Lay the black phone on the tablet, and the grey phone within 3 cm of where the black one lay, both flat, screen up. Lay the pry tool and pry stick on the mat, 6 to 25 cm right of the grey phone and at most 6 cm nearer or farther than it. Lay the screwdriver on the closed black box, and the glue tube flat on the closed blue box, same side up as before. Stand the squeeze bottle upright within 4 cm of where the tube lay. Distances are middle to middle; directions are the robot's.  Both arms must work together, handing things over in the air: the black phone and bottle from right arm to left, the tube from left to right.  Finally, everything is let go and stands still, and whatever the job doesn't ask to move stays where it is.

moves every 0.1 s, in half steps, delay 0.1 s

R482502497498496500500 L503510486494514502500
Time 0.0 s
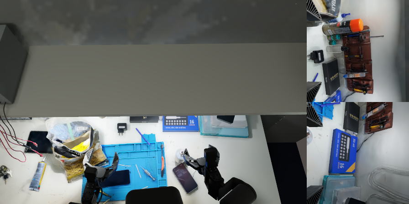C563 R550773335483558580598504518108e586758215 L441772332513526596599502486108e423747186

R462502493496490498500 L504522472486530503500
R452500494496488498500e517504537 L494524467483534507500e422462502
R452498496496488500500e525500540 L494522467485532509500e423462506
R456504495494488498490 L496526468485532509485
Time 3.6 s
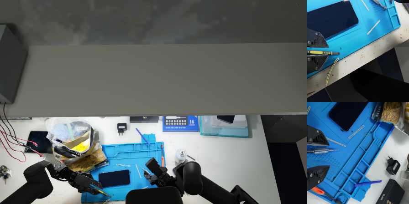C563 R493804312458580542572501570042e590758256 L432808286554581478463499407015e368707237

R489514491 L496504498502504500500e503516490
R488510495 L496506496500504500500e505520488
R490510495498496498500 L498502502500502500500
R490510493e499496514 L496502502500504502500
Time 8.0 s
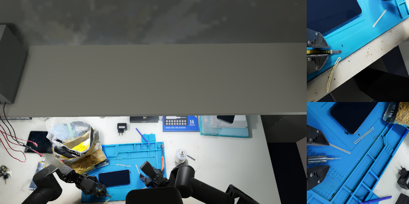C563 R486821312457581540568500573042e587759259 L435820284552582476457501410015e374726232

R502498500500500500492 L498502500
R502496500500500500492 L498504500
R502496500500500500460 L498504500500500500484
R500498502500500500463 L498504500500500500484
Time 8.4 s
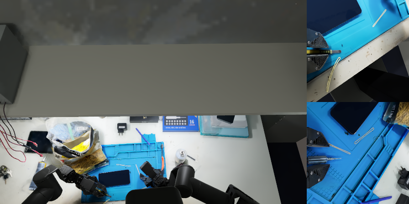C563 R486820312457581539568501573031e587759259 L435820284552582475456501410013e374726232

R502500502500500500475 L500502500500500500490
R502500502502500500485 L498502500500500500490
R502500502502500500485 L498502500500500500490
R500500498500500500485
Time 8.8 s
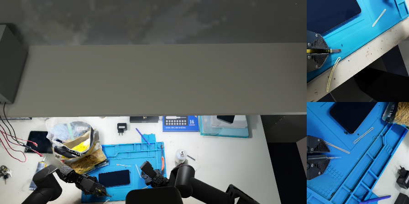C563 R486820312457581540568500573015e587758259 L435820284552582475456501410010e374725232

R500478496 L498480500
R502458496 L498460502
R500430502 L495432508
R502416500 L491416507
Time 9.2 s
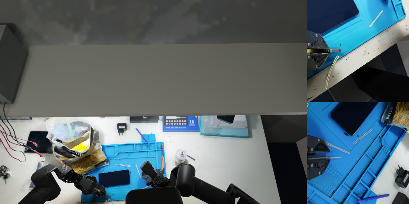C563 R487815311458582539568500573015e587758259 L435815283552582475457500410010e372720233

R498442504 L492446503
R496478506 L496486498
L504500496
L504498502
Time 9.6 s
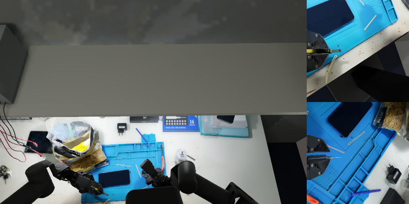C563 R487806311457581540568500573015e586759260 L434807284552582475456500410010e368708237

hold
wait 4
R496500530500502500490 L528502506500488500490
R492500558500504500490 L555504510500478500490
R490500573500506500490 L569502509500476498490
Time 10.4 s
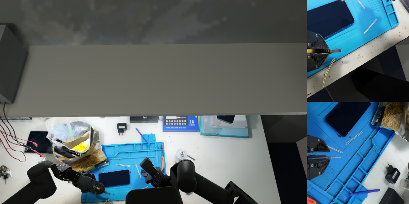C563 R486806314457581540569501573015e585759261 L437807285552582479462500408010e368709236

R490500573 L569502511500474498490
R491500571500504498490 L569502511500474498490
R492498576500506498490 L569502513500476498490
R488498573500506500490 L571502513500476498490
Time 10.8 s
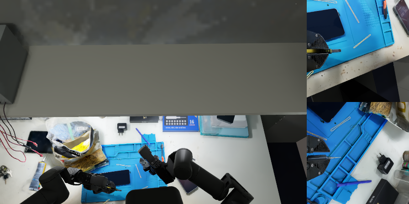C563 R484807328459582541571501570015e579758269 L450808288556582489480500402010e371717232

R490498573 L571502515502474498490
R491498571500504500490e480476551 L571502515502474498490
R490498573500506498490e480474551 L571502513500476498490
R490500573 L571502515500476498490
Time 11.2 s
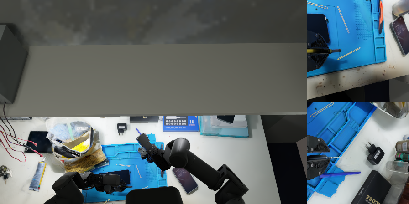C563 R482807342460582542574501568015e574755278 L464810291556583500500500400010e377730229

R487498571500504500490 L571502515500476498490
R493500572 L571504515500476498490
R491500569500504498490 L571504517500476498490
R493500572500506498490 L571508517500478498490
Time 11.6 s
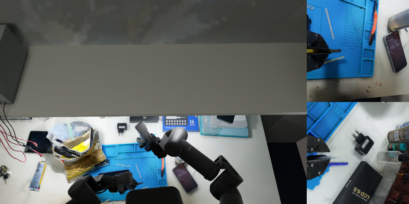C563 R480807356462582543576501565015e569750286 L477811295555583510518500402010e387744228

R489498571 L569512519502478498490
R495500572502504498490 L557522514500482498490
R495500572502506498490 L543534509498486498490
R493502570 L521534508500490500490
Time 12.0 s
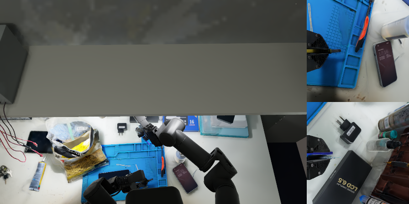C563 R478807370464582545578500563015e562745294 L489815298554582519533500405010e399755229

R495502572500504500490e465454539 L510530501
R495504572500506498490 L502518498500500500515
R497506572 L500508498498500500515
R491512564500504498490 L498504500500500500513
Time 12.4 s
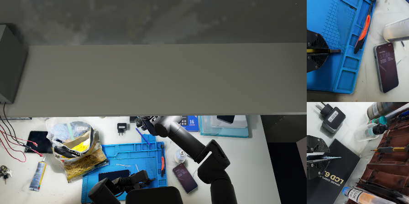C563 R476809384465582545580501560015e554737300 L491819299554582520535500406015e402758228

R494518558 L498504500500498500506
R493522538
R496518524 L496502502
R505510514502500496516 L486476501
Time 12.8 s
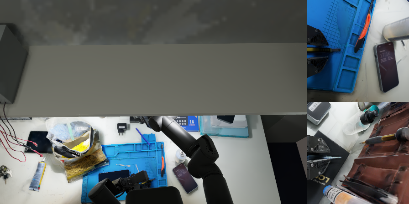C563 R472813393464582545581503559015e544730304 L492819299554582520535500406024e402757228

R519500517505500492516 L474454496500500500500
R510498507500500498513 L462444499502504500500
R508500505500500498506 L452450500502506500500
R506500504 L441464506502506500500
